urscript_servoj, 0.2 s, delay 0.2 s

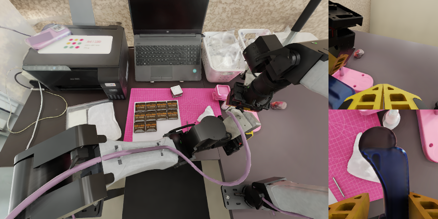R joints 10 85 73 -69 5 29, 283 -274 166, 17 -6 -98, -33 -95 0, 36. L joints -70 122 73 44 8 -8, 185 -265 185, 21 -97 -9, -96 -22 15, 0. Camera 56 0 562, 48 -3 -88, -3 -100 2
servoj([0.1780, 1.4815, 1.2657, -1.1981, 0.0902, 0.5012]) # right
rq_move(157) # right
servoj([-1.2213, 2.1299, 1.2744, 0.7673, 0.1412, -0.1370]) # left
rq_move(255) # left

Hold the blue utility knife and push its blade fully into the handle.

servoj([0.1741, 1.4888, 1.2710, -1.2092, 0.0858, 0.4961]) # right
rq_move(255) # right
servoj([-1.2031, 2.1373, 1.2739, 0.7477, 0.1133, -0.1379]) # left
